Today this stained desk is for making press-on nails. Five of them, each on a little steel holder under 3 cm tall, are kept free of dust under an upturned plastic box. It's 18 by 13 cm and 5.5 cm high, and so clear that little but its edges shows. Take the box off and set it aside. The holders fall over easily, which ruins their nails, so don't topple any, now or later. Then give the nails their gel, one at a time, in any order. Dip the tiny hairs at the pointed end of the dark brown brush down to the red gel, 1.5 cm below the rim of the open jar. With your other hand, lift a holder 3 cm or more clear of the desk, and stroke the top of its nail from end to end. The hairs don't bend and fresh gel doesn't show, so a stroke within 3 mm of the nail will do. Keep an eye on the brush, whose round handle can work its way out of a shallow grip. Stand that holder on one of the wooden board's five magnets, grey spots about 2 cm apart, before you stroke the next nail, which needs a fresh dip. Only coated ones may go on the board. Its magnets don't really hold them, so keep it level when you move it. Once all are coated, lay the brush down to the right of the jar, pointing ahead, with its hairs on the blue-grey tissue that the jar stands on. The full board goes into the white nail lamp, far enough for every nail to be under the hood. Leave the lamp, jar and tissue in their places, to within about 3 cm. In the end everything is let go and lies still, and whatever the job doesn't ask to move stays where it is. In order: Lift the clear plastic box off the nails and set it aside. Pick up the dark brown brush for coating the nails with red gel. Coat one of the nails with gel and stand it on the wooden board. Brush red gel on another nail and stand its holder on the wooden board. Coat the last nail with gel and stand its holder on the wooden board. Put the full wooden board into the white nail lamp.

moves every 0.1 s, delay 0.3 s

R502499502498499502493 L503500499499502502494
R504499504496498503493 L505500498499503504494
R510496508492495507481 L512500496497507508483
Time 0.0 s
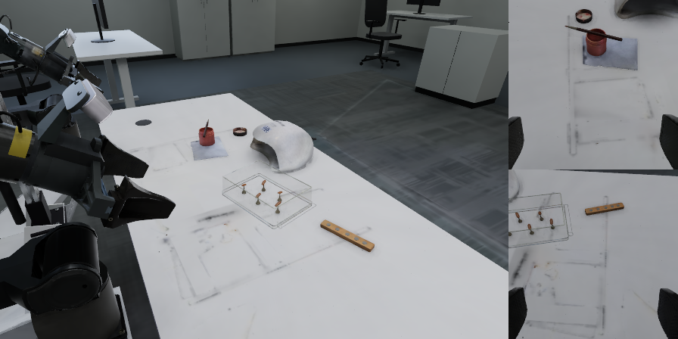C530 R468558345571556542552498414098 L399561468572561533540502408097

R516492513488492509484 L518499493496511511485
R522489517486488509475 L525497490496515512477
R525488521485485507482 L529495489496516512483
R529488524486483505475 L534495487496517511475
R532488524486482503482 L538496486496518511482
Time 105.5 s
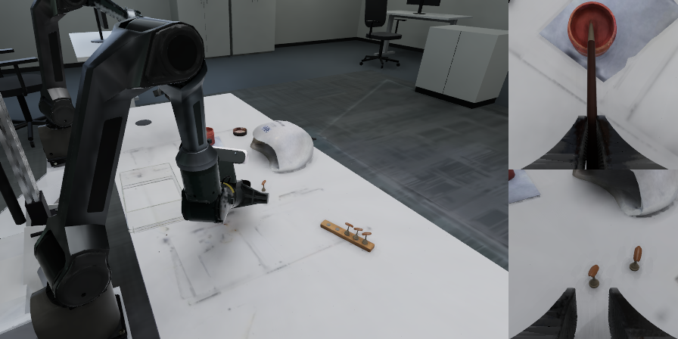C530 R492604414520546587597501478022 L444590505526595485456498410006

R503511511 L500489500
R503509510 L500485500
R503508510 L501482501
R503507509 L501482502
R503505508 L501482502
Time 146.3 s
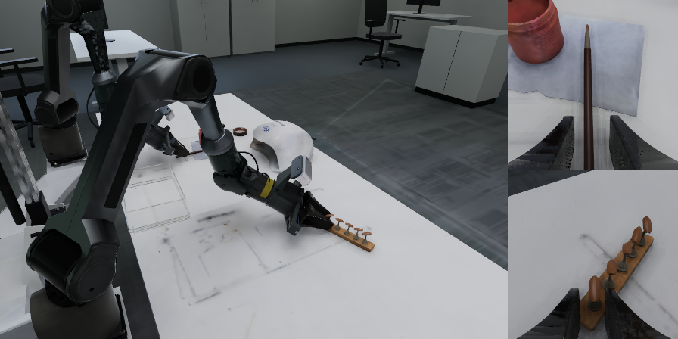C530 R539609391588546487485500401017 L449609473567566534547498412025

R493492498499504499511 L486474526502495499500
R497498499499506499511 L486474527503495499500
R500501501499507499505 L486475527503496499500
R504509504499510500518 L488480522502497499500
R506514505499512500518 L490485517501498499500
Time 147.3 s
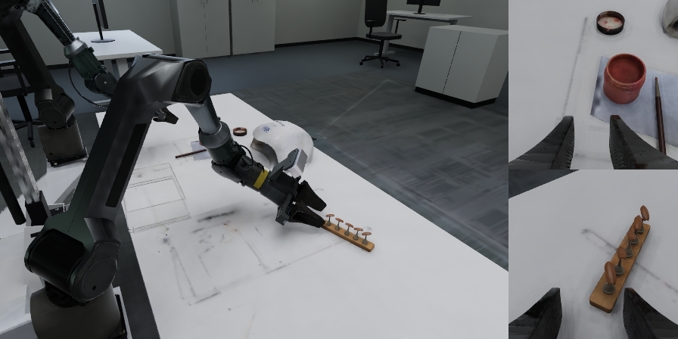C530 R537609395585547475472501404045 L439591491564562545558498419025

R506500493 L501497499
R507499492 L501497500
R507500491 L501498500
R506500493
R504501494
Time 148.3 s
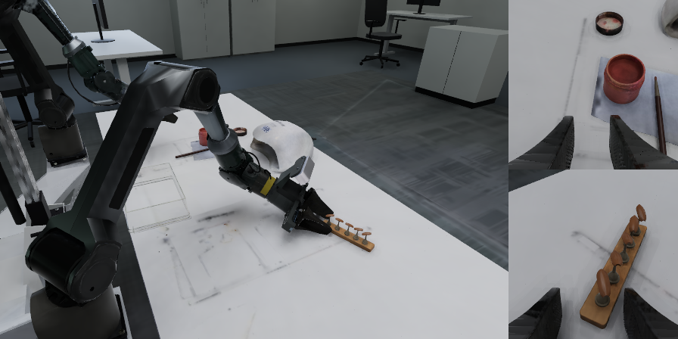C530 R541612392585546473469500405045 L439590491565562544557499418025

R499502497
R499502497
R499501497
R499501497
hold
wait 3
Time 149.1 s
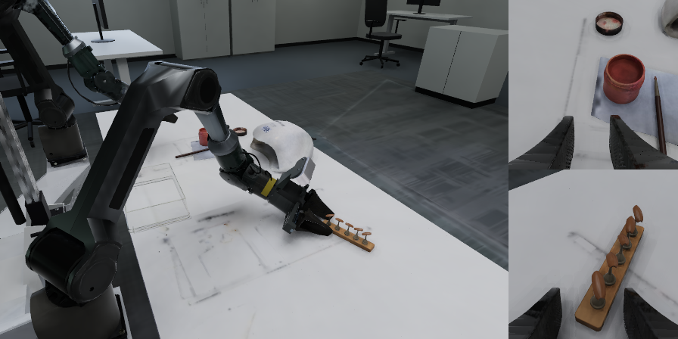C530 R541612391585546472469499405045 L439590491565562544557499418025

R499500499
R498500497
R497499496
R497499496
R497498496501500500495
R497497496501500500495
R496498496501500500494
R497498496
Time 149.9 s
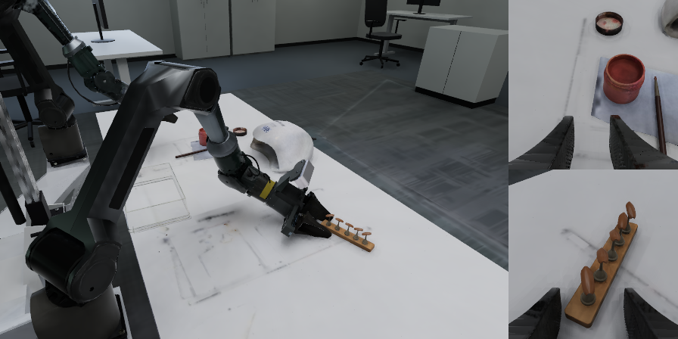C530 R540613390584545472469498405044 L439590491565562544557499418025

R497497496501500500495
R496497496
R496498496501500500495
R497498497
R497497497
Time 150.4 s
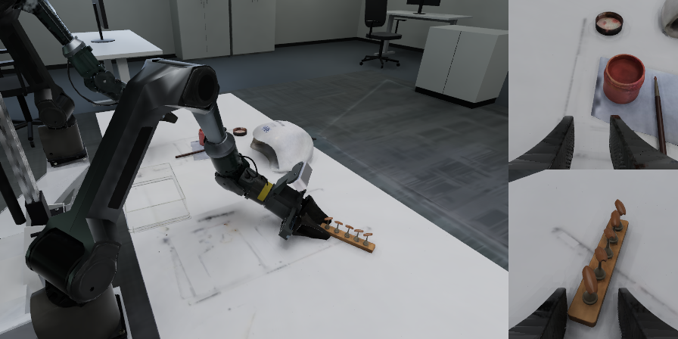C530 R539613387584545472469498405035 L439590491565562544557499418025

R496497497
R496497497501500500494
R496497497501500500494
R498498499501500500494
R499497501
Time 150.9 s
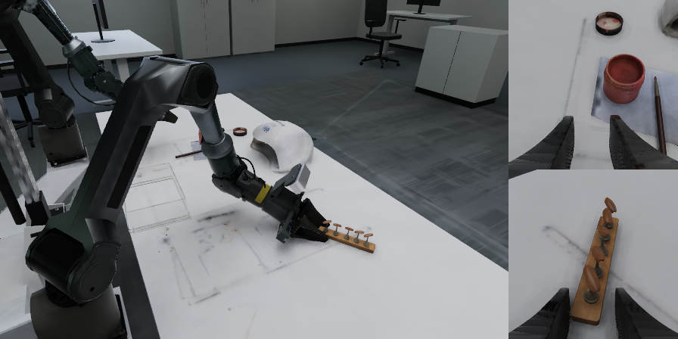C530 R537613385584546472469498405030 L439590491565562544557499418025

R499497502
R499497502
R499497502
R499497502
R499498502501499500495
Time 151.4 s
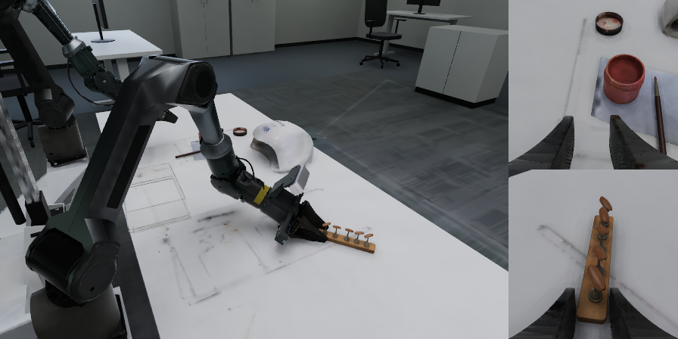C530 R537613384584546471469498405023 L439590491565562544557499418025

R500499501501500500495
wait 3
R500499501500500500504
hold
R500497502500499500490
R500496501
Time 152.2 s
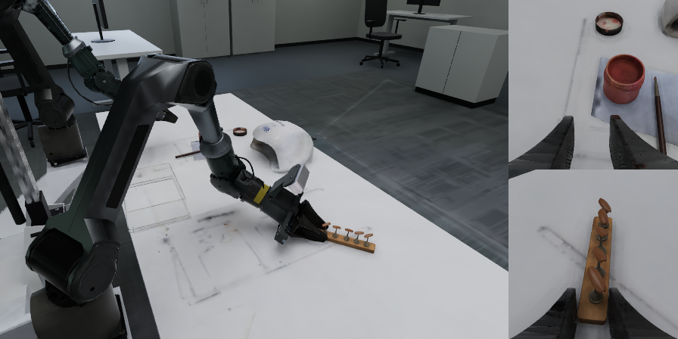C530 R537613384584546472469499405022 L439590491565562544557499418025

R498493504500498500490
R496490505499497499490
R490489511499494499490
R485489516498492500490
R477490523498489500490
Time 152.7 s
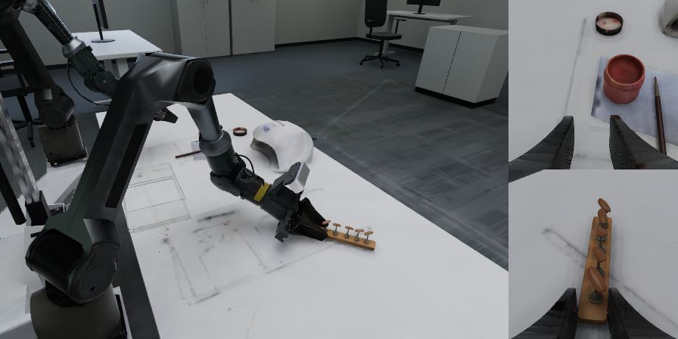C530 R537611385584546473469501405022 L439590491565562544557499418025

R472491528498488500490
R468494530498487499490
R467496530498488499490
R474497522499491499490
R474497521499492499490
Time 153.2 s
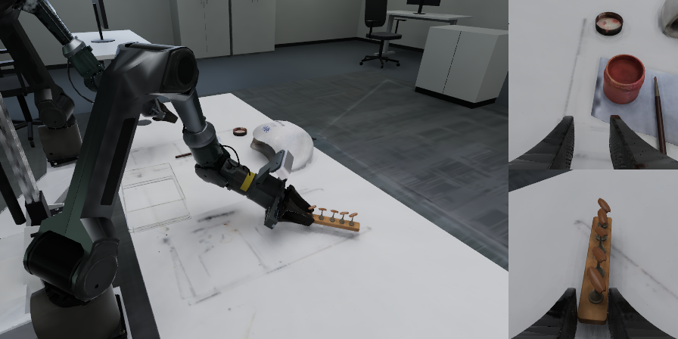C530 R529607393587546484481501402022 L439590491565562544557499418025

R472497522499491499490
R475497519499492499490
R473497520499492499490
R471497521499492499490
R475497518499493498490
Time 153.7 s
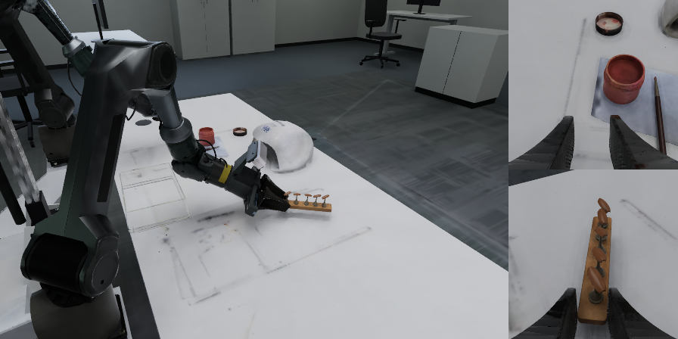C530 R517607405588547497497500400022 L439590491565562544557499418025

R474496521499493498490
R472495523499492498490
R476495521499493498490
R474496522499493498490
R473496524499492497490
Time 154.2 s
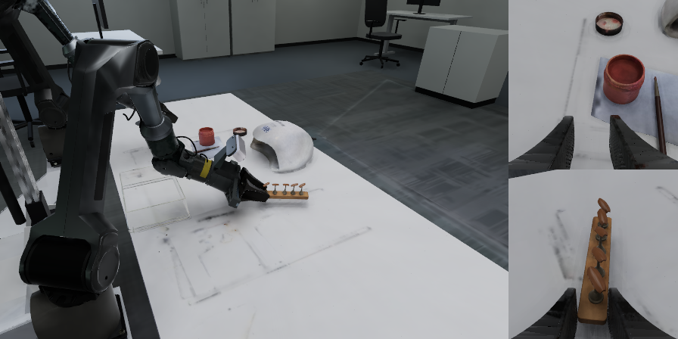C530 R506607414588548508509501400021 L439590491565562544557499418025

R476497520499493497490
R475498522498492497490
R474498525498492497490
R479499521498493498490
R479499524498493498490
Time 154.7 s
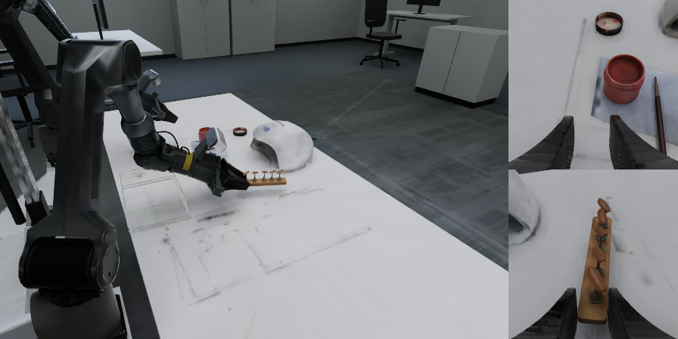C530 R494606424586547520522502402021 L439590491565562544557499418025

R479500527499492498490
R483501522499494498490
R484501526499493498490
R486502530498492498490
R488502526498493499490
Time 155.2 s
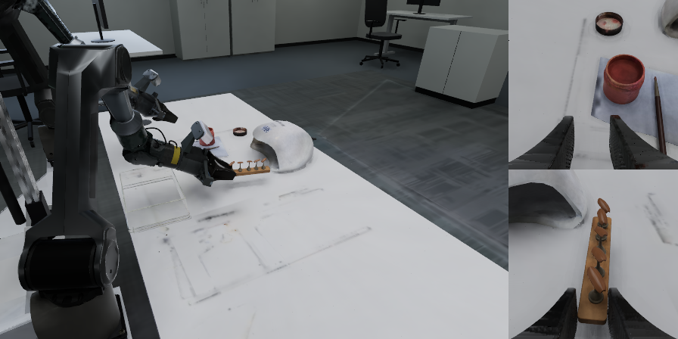C530 R486605434584547529532501405021 L439590491565562544557499418025

R490502524498493499490
R491502522499493499490
R492502522499493498490
R494502518499494498490
R494502516499495498490
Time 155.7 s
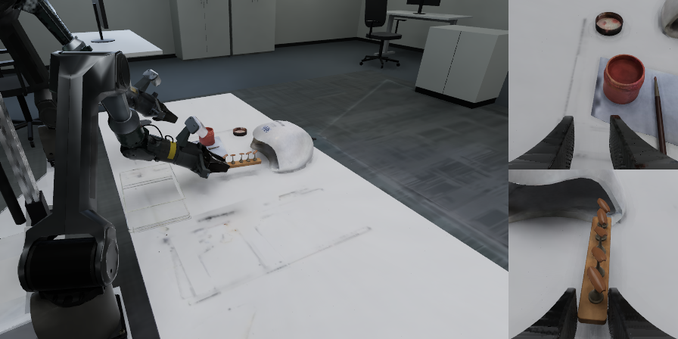C530 R481605444581547536540501408021 L439590491565562544557499418025

R495501514499496499490
R495501513499496499490
R495501512499497499490
R496502510499497498490
R496502509499497498490
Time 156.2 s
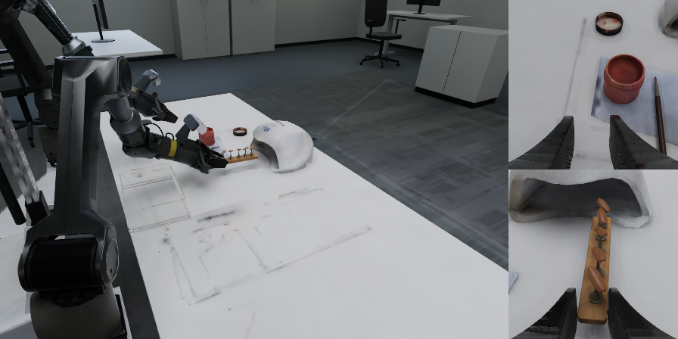C530 R479605450579546541545501411021 L439590491565562544557499418025

R496502509499497499490
R496501508499497499490
R497501506
R498501504
R498501503
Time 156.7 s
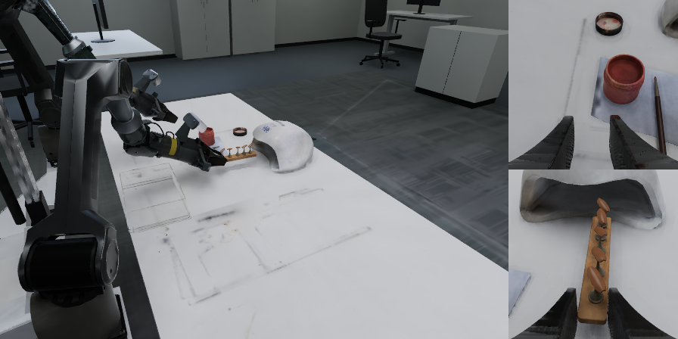C530 R478606453578546542547501412021 L439590491565562544557499418025

R498501503
R498501503
R498501502
R498500502
hold
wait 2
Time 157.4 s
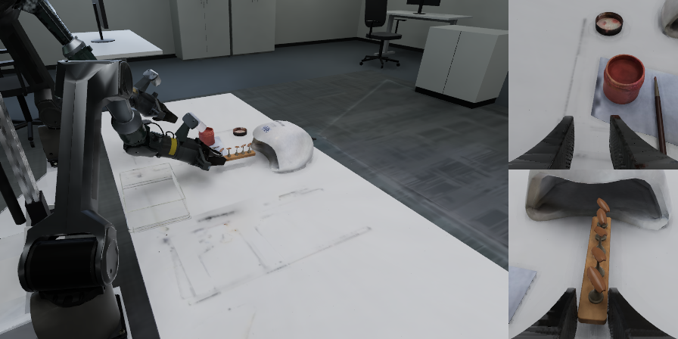C530 R478606454577546543549500413021 L439590491565562544557499418025

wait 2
R503501500
R505502501500499500490
R511504503500497500490
R517505505500496500490
R524507507499497500490
R529508508499498501490
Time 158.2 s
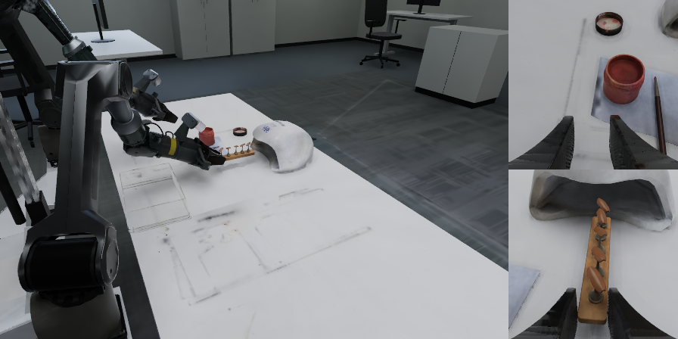C530 R477606455577546544550500413021 L439590491565562544557499418025

R530507510
R530503513
R529502514
R528501513
R527502512
